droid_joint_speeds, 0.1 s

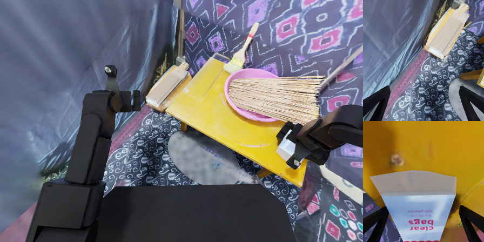R joints -39 61 76 -102 36 65 6, 420 -375 265, 14 -12 -98, 69 73 1, 99. L joints 9 -11 -7 100 9 8 -65, 579 226 342, 66 0 -75, -1 -100 0, 99. Torso joints 300. Base. Camera 218 26 805, 50 -1 -86, -2 -100 0

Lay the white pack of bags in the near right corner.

[0.04, 0.00, 0.00, 0.00, 0.00, 0.00, 0.00, 0.00, 0.00, 0.00, 0.00, 0.00, 0.00, 0.00, 0.00, 0.00, 0.000, 0.000, 0.000, 0.00]
